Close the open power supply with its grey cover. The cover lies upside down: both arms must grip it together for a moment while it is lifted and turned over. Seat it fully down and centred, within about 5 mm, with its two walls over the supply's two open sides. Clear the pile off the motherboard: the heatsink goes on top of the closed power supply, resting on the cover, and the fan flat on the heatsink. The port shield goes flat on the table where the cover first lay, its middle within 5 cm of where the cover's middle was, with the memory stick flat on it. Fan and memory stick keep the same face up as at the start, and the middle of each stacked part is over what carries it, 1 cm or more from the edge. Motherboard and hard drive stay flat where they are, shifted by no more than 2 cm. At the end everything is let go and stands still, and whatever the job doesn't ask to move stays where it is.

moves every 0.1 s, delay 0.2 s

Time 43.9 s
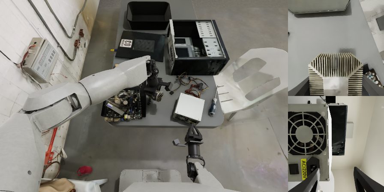C562 R566687301508499600500400499048e587635155 L522682342525594479459490409062e430605284 E500562

L578488477505491500490
L576489478504491500490
L574490479504491500490
L554500483503494499490e542516489
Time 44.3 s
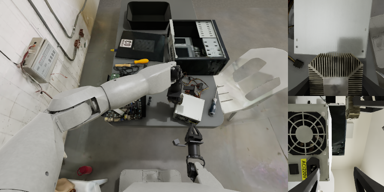C562 R566687301508499600500400499048e587635155 L550678335526596490473497404062e445610284 E500562

L535510489502497499490e531515487
L516522492
L502530498
L500522500
